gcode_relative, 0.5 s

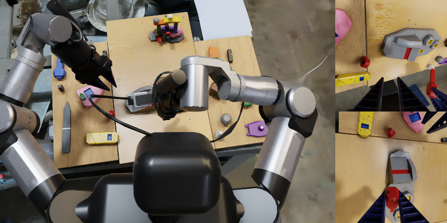R 340 21 158, 16 40 -90, 96 15 24, 22. L 407 166 137, -19 -45 -87, 30 -87 39, 26. Camera -9 -1 1063, 33 -2 -94, -2 -100 1

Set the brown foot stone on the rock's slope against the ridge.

T1 G91 G1 X-9.5 Y-31.6 Z-26.9 A-1.6 B20.5 C-38.3 S11.7
T2 G91 G1 X10.8 Y100.9 Z-42.9 A22.6 B-7.8 C13.6 S31.6
